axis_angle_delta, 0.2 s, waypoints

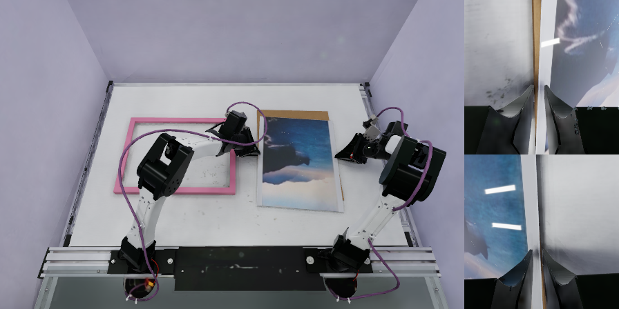R 380 -384 19, 54 51 -67, -7 -76 -64, 9. L 396 -69 18, 39 -60 -70, -2 -76 64, 10. Camera -156 28 934, 51 0 -86, 0 -100 0

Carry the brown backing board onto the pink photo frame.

right position: -1.8 2.7 -0.2; rotation: 0.46 0.60 0.66 10.6; gripper: 0.8
left position: -2.2 -1.4 1.1; rotation: -0.92 -0.02 -0.39 3.9; gripper: 1.0
